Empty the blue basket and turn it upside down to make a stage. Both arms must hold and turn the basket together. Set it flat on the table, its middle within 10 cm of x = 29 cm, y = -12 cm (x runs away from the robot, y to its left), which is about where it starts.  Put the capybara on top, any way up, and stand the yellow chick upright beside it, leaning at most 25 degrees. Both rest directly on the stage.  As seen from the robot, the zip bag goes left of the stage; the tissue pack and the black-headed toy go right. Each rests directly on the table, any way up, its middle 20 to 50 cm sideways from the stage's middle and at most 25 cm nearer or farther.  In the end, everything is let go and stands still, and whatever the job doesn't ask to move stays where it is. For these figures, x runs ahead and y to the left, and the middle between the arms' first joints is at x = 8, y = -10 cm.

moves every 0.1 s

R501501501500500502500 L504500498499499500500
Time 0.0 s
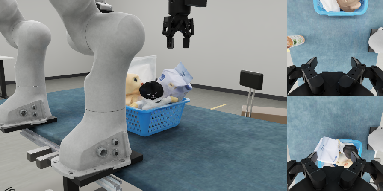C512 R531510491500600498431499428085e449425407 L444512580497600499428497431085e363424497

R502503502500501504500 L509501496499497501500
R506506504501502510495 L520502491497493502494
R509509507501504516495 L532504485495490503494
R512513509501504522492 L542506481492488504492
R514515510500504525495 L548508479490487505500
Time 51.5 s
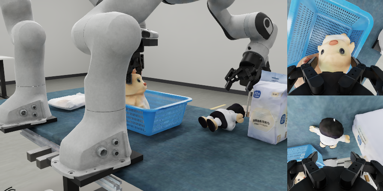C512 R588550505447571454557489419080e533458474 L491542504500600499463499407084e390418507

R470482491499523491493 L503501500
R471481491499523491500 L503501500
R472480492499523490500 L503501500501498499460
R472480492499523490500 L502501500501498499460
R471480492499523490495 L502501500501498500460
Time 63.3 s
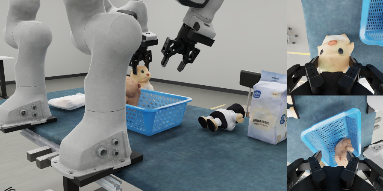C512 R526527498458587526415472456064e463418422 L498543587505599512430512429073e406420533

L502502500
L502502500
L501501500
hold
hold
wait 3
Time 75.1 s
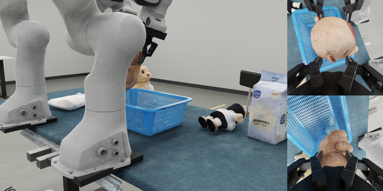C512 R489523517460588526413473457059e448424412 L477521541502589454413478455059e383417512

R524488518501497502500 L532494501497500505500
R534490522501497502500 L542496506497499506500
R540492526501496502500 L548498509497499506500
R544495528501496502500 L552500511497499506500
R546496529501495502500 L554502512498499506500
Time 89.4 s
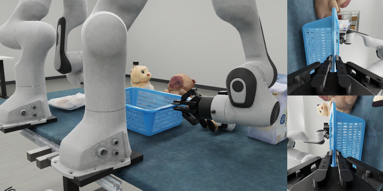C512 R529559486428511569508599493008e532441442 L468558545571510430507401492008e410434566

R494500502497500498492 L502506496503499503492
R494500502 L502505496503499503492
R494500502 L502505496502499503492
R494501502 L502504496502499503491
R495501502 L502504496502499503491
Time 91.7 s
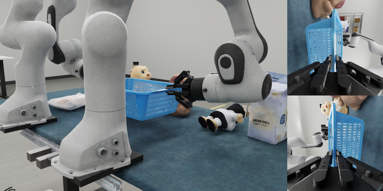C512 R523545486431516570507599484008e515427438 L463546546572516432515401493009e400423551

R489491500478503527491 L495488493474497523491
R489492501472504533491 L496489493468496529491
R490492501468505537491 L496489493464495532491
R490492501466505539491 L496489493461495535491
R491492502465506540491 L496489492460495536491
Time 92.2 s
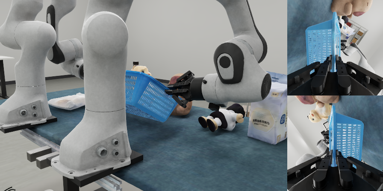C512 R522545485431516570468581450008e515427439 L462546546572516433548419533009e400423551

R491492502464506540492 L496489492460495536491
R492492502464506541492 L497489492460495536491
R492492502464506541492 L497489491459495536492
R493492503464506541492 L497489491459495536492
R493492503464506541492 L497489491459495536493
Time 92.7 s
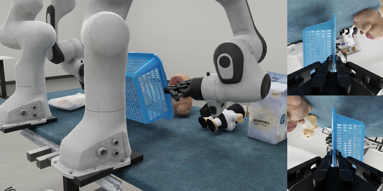C512 R522545485430516570435526429007e514427439 L462546546573516433568473568007e400423551

R494492503464506540493 L498488491459495536493
R494493503464507540493 L498488490459496536493
R495493502464507540493 L498488490459496536493
R494493502464507541493 L498488490459496536494
R493493502464506541493 L498488491459495536494
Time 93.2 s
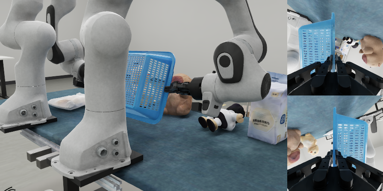C512 R522545485431517570430460440006e514427440 L462546546573516433557540572007e400423551

R493493503464506541494 L498488492459495536494
R493492503464506541494 L498488493459495536494
R493492503464507541494 L498488492459495536494
R494492503464507541494 L499487491459495536494
R494492503467507539494 L499487491461496534494
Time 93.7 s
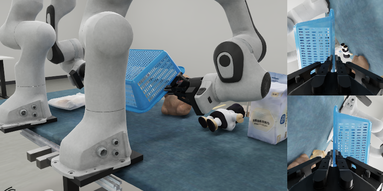C512 R522545485430518569457412479006e514427441 L462546546573516433521588544007e400423551

R494491503469506537494 L499487491463496532494
R494491504475505531494 L499487491469497526494
R493491504481504526494 L499487492474498521494
R493495504487502517494 L499492492484500514494
R494499504492501509494 L499496492492501510494
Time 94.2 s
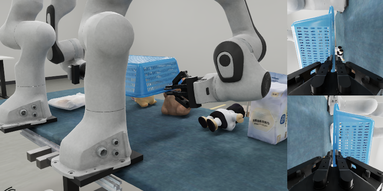C512 R522545485430518569484402510006e513427442 L462546546573517433492598516006e401423550

R494511504492501501494 L499507492500502510494
R494522504490500495494 L499518492505502513494
R495531504487500491494 L499528492509502515494
R496535504485500488494 L500534492512501517494
R497537504484500486494 L501537493514501518493
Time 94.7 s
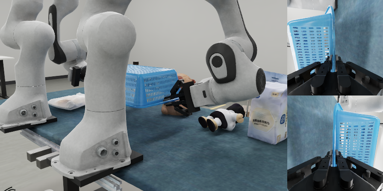C512 R521557485433535565474406525007e512427444 L461557546568534435477594525008e402423549

R497538504484500485493 L501538494515501518493
R497535505485500486493 L500536495514500517493
R496531505487500488492 L500533496512500516492
R495524505490500491492 L500526496510500513491
R495520504492500493491 L502521497507500510491
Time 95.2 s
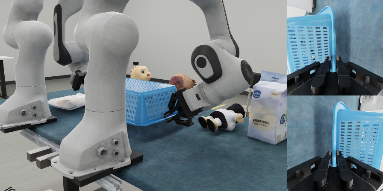C512 R522571485442558557458419541009e509426447 L460571545559557444460582541009e407423546

R495516504495500496491 L503518497504500507491
R495513504497500497491 L503516497502500505491
R495512504498500498491 L504514497501500504491
R495512504498499498491 L505513498502500503491
R496511505 L506511499
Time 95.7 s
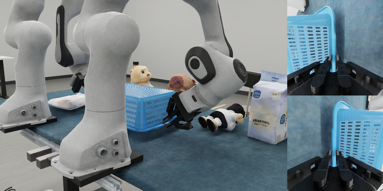C512 R521576484445564554455423545009e509426448 L459576545556563447455577544009e409424546

R496511505 L506511499
R496512505 L507511500
R496513505 L507511500
R497511505 L508508500
R498508505 L508506500
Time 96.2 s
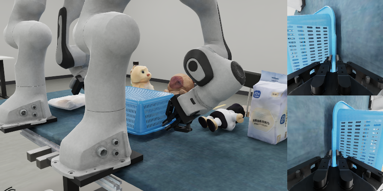C512 R521578484446565554454424546009e510427450 L459579544556564447454577545009e412425548

R498506506 L509503500
R499504506 L509502500
R499504507 L509501500
R499504507 L509501500
R499504507 L509501500
R499504507 L508501500
R500504506501499501514 L507501501500501500514
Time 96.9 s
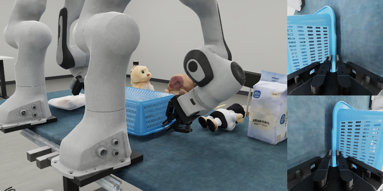C512 R521579484446565554454424546009e511427450 L459580545556564447454577545009e412426549

R500504504501499501505 L506500502500501500505
R502503501501499501505 L502500504500501500505
R504501498 L499498506
R509498495501498501500 L494495510499502499500
R513496491502497501500 L490492514500503499500
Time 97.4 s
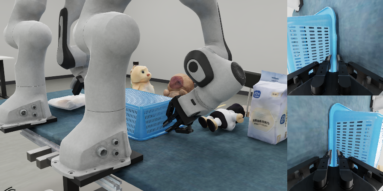C512 R522579484446566553453425546014e511427450 L459580546554565448454576547014e412425548

R515487489502493498500 L490480516503507499500
R518478489502490496500 L492468518506511498500
R515465494503486493500 L499454515509515498506
R512454500504483490500 L504445511512517497506
R506446506504481488510 L507440504514519497510
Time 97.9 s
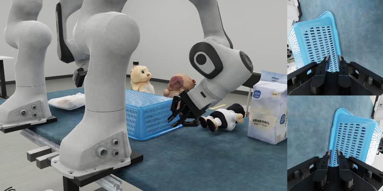C512 R526572482444569546440428535015e505424446 L459571551546570445467571562021e404421541

R500443510503480487510 L508439496515520497506
R494443511503480487513 L508441491515521498509
R490444510503480487506 L507443489515521498505
R491450511503480487510 L511452491513520498509
R494455513502480487506 L516461493512518498506
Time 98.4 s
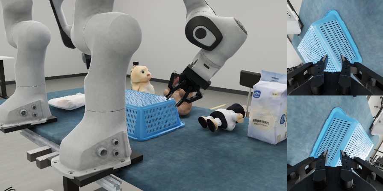C512 R526554489447577535421440512033e487417436 L467552549535578448491558581035e390417523

R501465518502481488510 L524472496511517498508
R507474523502481489506 L531481498509516499505
R514481527503481490509 L537487501509516499507
R520486530503480490505 L540491504509516499505
R525490532503479490510 L542495508509516499508
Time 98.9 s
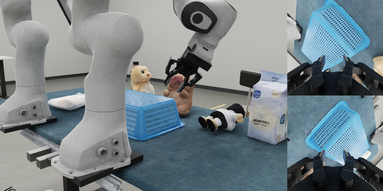C512 R527545500451583528413452489047e480417434 L480544546529582452512547587047e390417520

R528493533503479490506 L544498510510516499505
R530496534503479490509 L545499512510516499507
R531498535503479490505 L546500512510516498500
R533500535503480492506 L545501515509516498508
R535502534502481493500 L544501519508515498500
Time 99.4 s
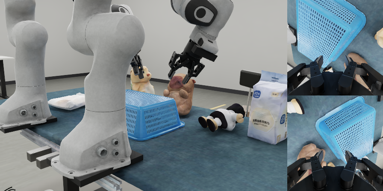C512 R534541515456587523413465465058e485418440 L497541545523587456532536588058e399418525

R538505533502483495500 L542504527506514498500
R540507532501484497500 L541505534505513498500
R541509532501485499500 L540508540503512498500
R541509532500485501500 L538509543502511498500
R541508532500484501500 L536509546501511499500
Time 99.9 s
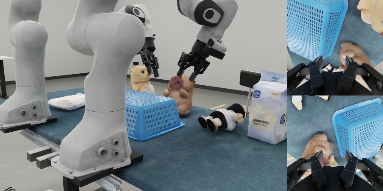C512 R544541528456588519419471448059e494421451 L513541552522588457547529583059e411421534

R541508532500484501500 L534508548500512500500
R540507531500485501500 L532507548500511500500
R537507527499486501500 L529506546500510500500
R533506520499488501500 L523505540500509501500
R530505515499490501500 L517504536500508501500
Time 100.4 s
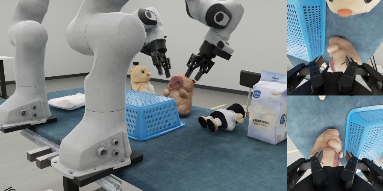C512 R553543540454587515428473436059e504428462 L526543562520587455557527577059e422428543

R527504511499492501500 L513503533500506501500e515517525
R525503508498493501500 L509502531500505502500
R523502505498494501500 L505501529500505502500
R521502503498494501500 L503500527500504502500
R519502500498495501500 L501500524500504502500
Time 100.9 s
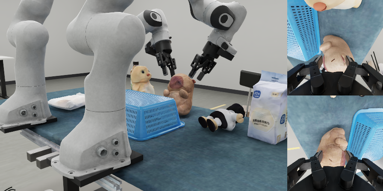C512 R557544546452587513433473431059e508432466 L532544567518587454561526574059e426432548

R519502499498495500500 L500500523500503502500
R518502498498495500500 L499500523500503502500
R518501498498495500500 L499501524500503502500
R517501497498496501500 L497501523501503502500
R516501495498497501500 L495500522501502502500
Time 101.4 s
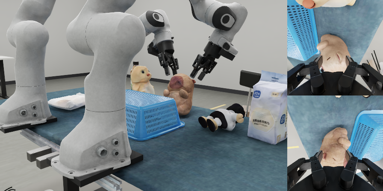C512 R558544548452587512435474429059e510434468 L535544569518587453563526573059e428434550

R515501493497498501500 L493500520501502503500
R514501492497498500500 L492499519501502503500
R513500491497498500500 L491499518501501503500
R513500491 L491499518
R513500491 L491499518500501503500
R513500491 L491499518500501503500
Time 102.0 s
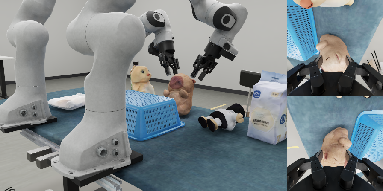C512 R559544549452587512435474428059e511435469 L535544569518587453564526572059e429435550

R512500491 L491499518
R512500491 L491499518
R511501493 L490499518
R510501494 L492499516
R509501494 L495500511
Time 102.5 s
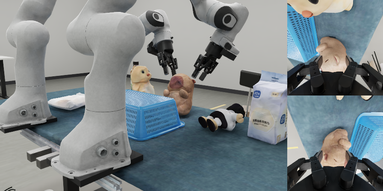C512 R560544548452587510436473428059e511435469 L533544572516587453564527572059e429435552

R509500494 L497500505
R508500494 L498501503
R508500494 L498500503
R508500493 L498500504
R508500493 L498500504
R508500493 L498500504
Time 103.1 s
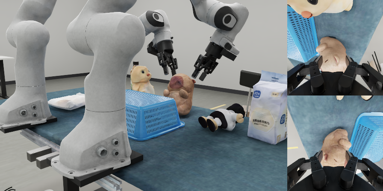C512 R560544548452587510436473428059e511435469 L533544572516587453564527572059e429435552

R508500493 L497500504
R508500493 L498500504
R508500495 L498500503
R506500498 L499500502
R503500500
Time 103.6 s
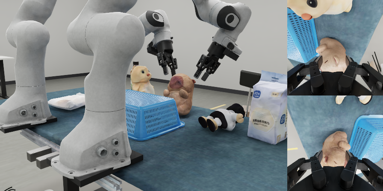C512 R562544546452587509436472428059e512435469 L533544573515587453564527572059e429435552

hold
hold
hold
hold
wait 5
R498503499500501500500 L500503498
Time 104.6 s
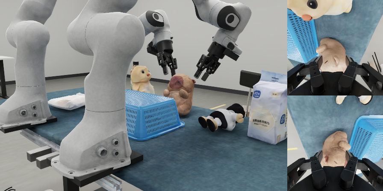C512 R562544546452587509437472428059e513436469 L533544573515587453564528572059e429435552

R495506499500502500500 L500506497500501500500
R490515498500504501500 L500515494500503500500
R485523497500506501500 L501523492500505500500
R481530496500508500500 L502530489500507500500
R477533497500510500500 L504534488500508499500
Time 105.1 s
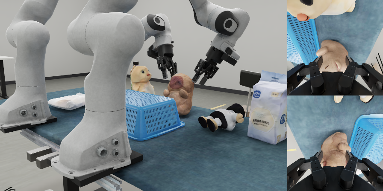C512 R559550545451587509436470430059e513436470 L532550570511586451566530569059e431437554

R477529499500510500500 L507530489501507499500
R478524501500509500500 L510526490501506498500
R482516504501508499500 L512518491502504497500
R484510507501506499500 L513512492503503497500
R488506507501505498500 L512507495503503497500
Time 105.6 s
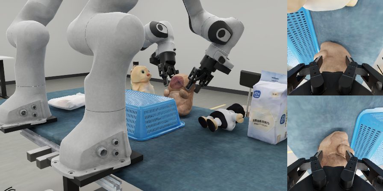C512 R554558545450586511433469433059e513437470 L533557566507586449569533565059e434441555

R490504506501505498500 L510505496503502497500
R489503507501505498500 L511504495502501497500
R487502508501504499500 L512504493502501497500
R487496507501504499500 L512498494502501497500
R488491507501504499500 L511492494502501497500
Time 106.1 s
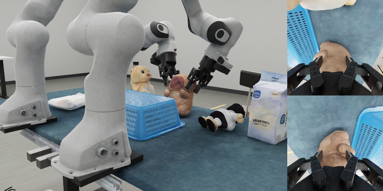C512 R553558546451586511432469434059e512436470 L533557566507586450570532564059e435442555

R488476506501504499500 L511478494502501497500
R488462506501504499500 L510464493502500497500
R487448505501503500500 L508449492502500497500
R485438504 L506439491
R484433503 L504434490
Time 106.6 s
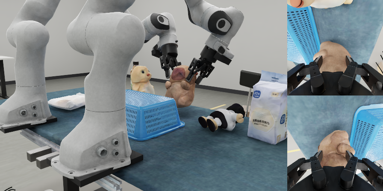C512 R555546547452587513430471435059e509433467 L535545567508587451570530564059e432438553

R484433503 L503434490
R484437503 L503438489
R484442502 L503443489
R484455502 L504456489
R485466503 L504467489
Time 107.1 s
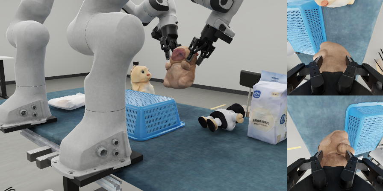C512 R554526547453587513430472435059e504427461 L535525567508587452570529565059e426432549

R485479503 L505480490
R485488503 L505489490
R486493503 L505494490
R486494503 L505495490
R486494503 L506495490
R486494503 L506495490
R486494503 L506495490
R486494503 L506495490
R483494500 L503495487
R481494497 L501495484499501498500
R474494488500502501500 L494495475
